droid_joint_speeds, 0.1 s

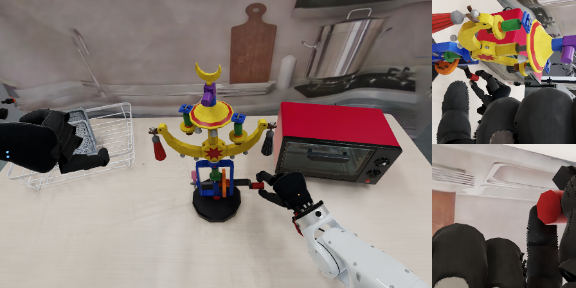R joints -81 -49 45 -83 -55 5 -42, 475 -116 122, 31 78 -54, -87 0 -50, 14, tips 2 -142 190, 5 -167 184, -4 -127 90, 6 -125 86, 10 -127 69. L joints -10 3 5 -117 112 -17 63, 393 238 392, 76 -4 -65, -9 -100 -4, 50, tips -41 127 192, -32 186 187, -11 134 94, -1 132 80, 10 126 67. Camera 95 -10 697, 69 2 -72, 0 -100 -3

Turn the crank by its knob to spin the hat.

[0.10, -0.02, 0.01, 0.02, 0.02, -0.04, 0.09, 1.00, 0.000, 0.000, 0.000, 0.000, 0.000, 0.000, 0.000, 0.000, 0.000, 0.000, 0.000, 0.000, 0.000, 0.000, 0.000, 0.00, 0.00, 0.00, 0.00, 0.00, 0.00, 0.00, 0.43, 0.000, 0.000, 0.000, 0.000, 0.000, 0.000, 0.000, 0.000, 0.000, 0.000, 0.000, 0.000, 0.000, 0.000, 0.000]
